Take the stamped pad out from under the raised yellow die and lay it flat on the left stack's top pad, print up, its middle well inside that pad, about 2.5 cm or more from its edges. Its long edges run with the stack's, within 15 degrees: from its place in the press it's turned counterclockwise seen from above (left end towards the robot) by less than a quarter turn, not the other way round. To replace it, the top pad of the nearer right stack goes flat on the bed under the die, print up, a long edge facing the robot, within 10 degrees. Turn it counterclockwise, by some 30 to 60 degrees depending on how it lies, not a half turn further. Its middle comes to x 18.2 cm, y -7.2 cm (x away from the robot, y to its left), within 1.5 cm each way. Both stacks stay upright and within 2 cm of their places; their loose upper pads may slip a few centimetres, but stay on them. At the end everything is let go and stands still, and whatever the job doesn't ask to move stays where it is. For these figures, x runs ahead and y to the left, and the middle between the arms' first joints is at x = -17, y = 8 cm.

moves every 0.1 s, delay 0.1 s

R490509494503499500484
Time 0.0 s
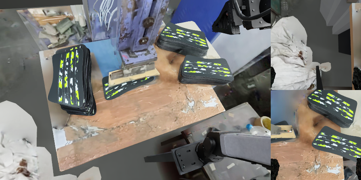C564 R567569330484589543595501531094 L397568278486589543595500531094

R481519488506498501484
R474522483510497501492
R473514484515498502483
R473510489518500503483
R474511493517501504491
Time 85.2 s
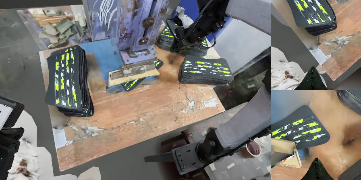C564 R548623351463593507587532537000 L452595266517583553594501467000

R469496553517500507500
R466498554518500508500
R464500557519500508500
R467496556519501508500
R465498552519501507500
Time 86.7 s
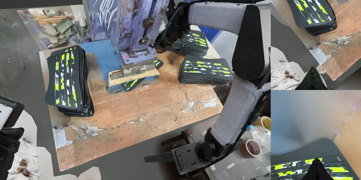C564 R529639356458591505585537539000 L452595266517583553595501467000

R480496534516501505500
R480496534516501504500
R481493535516502504500
R483491535516502504500
R486490536516502504500
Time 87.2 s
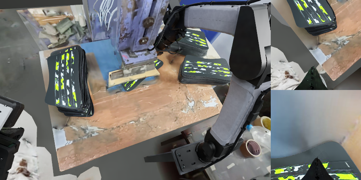C564 R527641355458591505584537539000 L452595266517583553595501467000

R488490536516502504500
R488489536516502504500
R488489536516502504500
R488490534515501504500
R490490531514501503500
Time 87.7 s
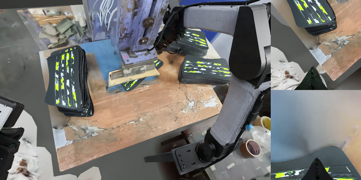C564 R526641357457590508584537539000 L452595266517583553595501467000

R491490528513500503500
R493488525512500503500
R494489520510500503500
R496492515507500502500
R497494508504500501500
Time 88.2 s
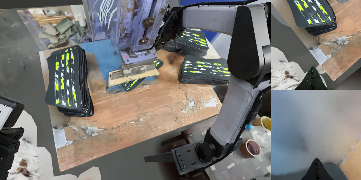C564 R524640363455588517584535542000 L452595266517583553595501467000

R499496504
hold
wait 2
R500505497
R500509496
R501511495
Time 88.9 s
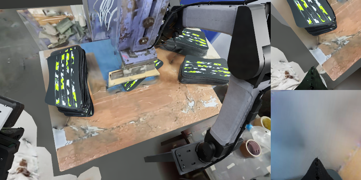C564 R523639365455587519584534543000 L452595266517583553595501467000

R501515494
R502518492
R503518492497500499500
R503520491496500499500
R503522490496500499500
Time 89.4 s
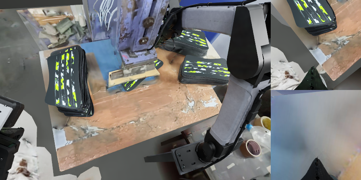C564 R523640365454586521583534544000 L452595266517583553595501467000

R503522490496500499500
R503519490496500499500
R503515491497500499500
R502512491497500499500
R503512491497500499500
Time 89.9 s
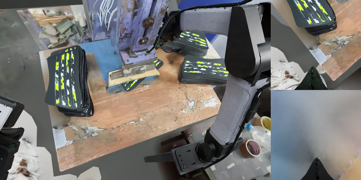C564 R523643365454586521583534544000 L452595266517583553595501467000

R503512490496500499500
R503512490496500499500
R502510492497500499500
R501507494
R501506495
